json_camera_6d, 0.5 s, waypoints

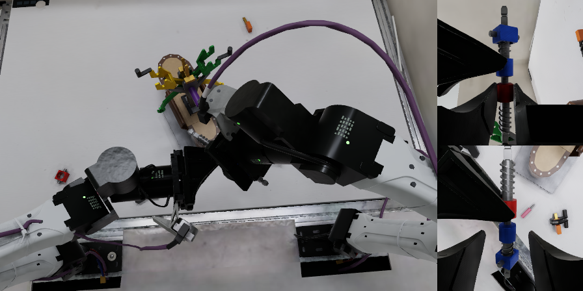R 31 26 597, -53 3 85, 55 -75 37, 56. L 1 24 609, 98 -7 17, -14 35 93, 21. Camera 804, -1 -33 -94
{"right": {"position": [0.031, 0.026, 0.597], "rotation": [-0.645, -0.665, -0.375, 0.553, -0.746, 0.372], "gripper": 0.056}, "left": {"position": [0.001, 0.024, 0.609], "rotation": [0.125, 0.933, -0.339, -0.136, 0.354, 0.925], "gripper": 0.021}}

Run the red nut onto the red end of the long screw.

{"right": {"position": [0.026, 0.026, 0.603], "rotation": [-0.646, -0.668, -0.368, 0.556, -0.743, 0.373], "gripper": 0.055}, "left": {"position": [0.001, 0.024, 0.609], "rotation": [0.127, 0.932, -0.339, -0.137, 0.355, 0.925], "gripper": 0.000}}
